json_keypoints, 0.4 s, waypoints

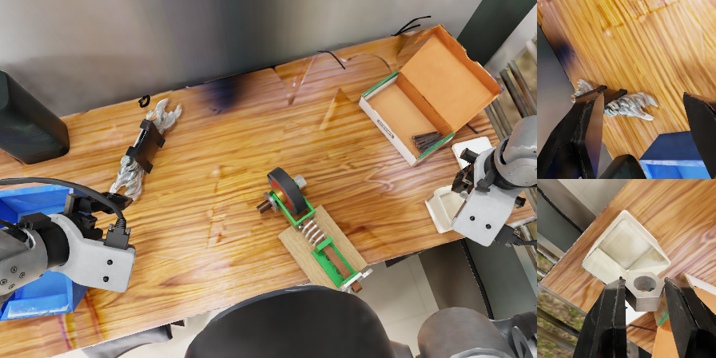R 181 -301 104, 2 0 -100, 70 71 2, 26. L 258 166 145, 29 -49 -82, -68 50 -53, 55. Camera 87 15 698, 30 -8 -95, -27 -96 0
{"right": {"points": [178.0, -300.9, 224.1, 164.6, -317.4, 103.8, 196.9, -284.4, 104.6]}, "left": {"points": [223.2, 224.4, 243.5, 232.0, 184.3, 124.6, 283.5, 147.0, 164.9]}}

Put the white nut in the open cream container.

{"right": {"points": [176.6, -310.9, 221.4, 169.1, -318.0, 101.4, 182.8, -303.4, 101.4]}, "left": {"points": [223.2, 224.3, 243.5, 231.7, 184.5, 124.4, 283.7, 146.8, 164.9]}}
